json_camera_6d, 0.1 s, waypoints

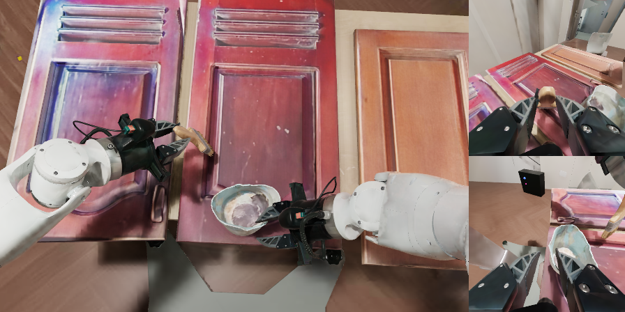R 60 142 832, -72 26 65, -7 -95 30, 27. L -107 -40 843, 69 -27 67, 58 76 -28, 27. Camera 1001, 0 -29 -96
{"right": {"position": [0.060, 0.142, 0.832], "rotation": [-0.695, -0.172, -0.698, -0.069, -0.951, 0.303], "gripper": 0.027}, "left": {"position": [-0.107, -0.040, 0.843], "rotation": [0.438, -0.586, -0.682, 0.581, 0.763, -0.282], "gripper": 0.027}}

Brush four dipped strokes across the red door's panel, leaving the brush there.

{"right": {"position": [0.153, 0.143, 0.804], "rotation": [-0.628, -0.262, -0.733, 0.063, -0.956, 0.288], "gripper": 0.028}, "left": {"position": [-0.105, -0.034, 0.878], "rotation": [0.443, -0.583, -0.681, 0.572, 0.769, -0.286], "gripper": 0.000}}
